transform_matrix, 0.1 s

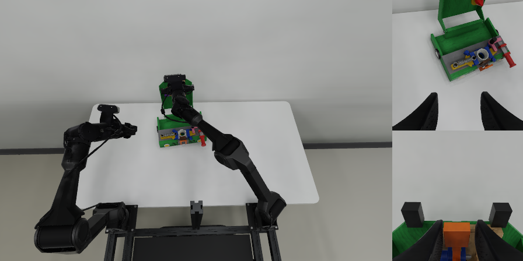R 554 70 273, 93 13 -35, 14 -99 0, 29. L 278 236 317, 54 -34 -77, -28 -93 22, 37. Camera -126 -9 991, 50 -1 -87, -2 -100 1
right matrix: 0.344 0.142 0.928 0.554 0.053 -0.990 0.132 0.070 0.937 0.004 -0.348 0.273; gripper: 0.029
left matrix: 0.793 -0.277 0.542 0.278 -0.092 -0.935 -0.343 0.236 0.602 0.222 -0.767 0.317; gripper: 0.037

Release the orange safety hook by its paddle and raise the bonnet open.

right matrix: 0.338 0.148 0.929 0.551 0.047 -0.989 0.140 0.073 0.940 -0.003 -0.341 0.278; gripper: 0.030
left matrix: 0.793 -0.277 0.543 0.278 -0.092 -0.935 -0.342 0.236 0.602 0.221 -0.767 0.316
